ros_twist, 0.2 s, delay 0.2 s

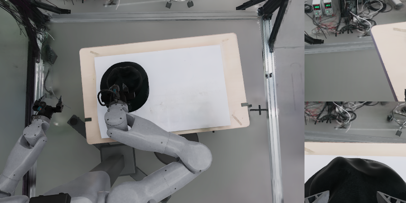R 442 -177 371, 70 0 -72, 0 -100 0, 36. L 454 205 175, 80 -11 -59, -15 -99 -3, 83. Camera 257 -310 1391, 9 -1 -100, -11 -99 0

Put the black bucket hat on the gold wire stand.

right_twist: {linear: {x: -0.005, y: 0.000, z: 0.029}, angular: {x: 0.00, y: 0.00, z: 0.00}}
right_gripper: {position: 0.043}
left_twist: {linear: {x: 0.000, y: 0.000, z: 0.000}, angular: {x: 0.00, y: 0.00, z: 0.00}}
left_gripper: {position: 0.083}
